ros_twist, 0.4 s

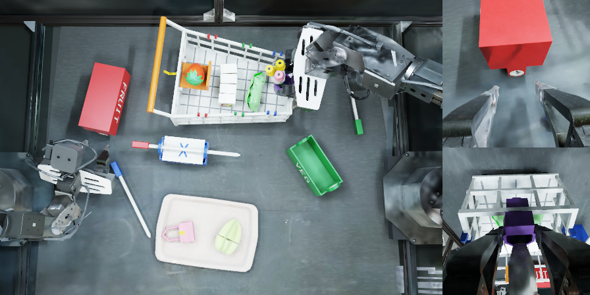R 235 -134 125, 3 26 -97, -99 13 0, 33. L 113 274 38, 78 -17 -60, -22 -98 -1, 43. Camera 0 1 862, 14 -1 -99, 0 -100 1

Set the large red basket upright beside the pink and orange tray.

right_twist: {linear: {x: -0.009, y: -0.005, z: 0.083}, angular: {x: -0.03, y: 0.03, z: 0.00}}
right_gripper: {position: 0.018}
left_twist: {linear: {x: 0.000, y: 0.000, z: 0.000}, angular: {x: 0.00, y: 0.00, z: 0.00}}
left_gripper: {position: 0.042}
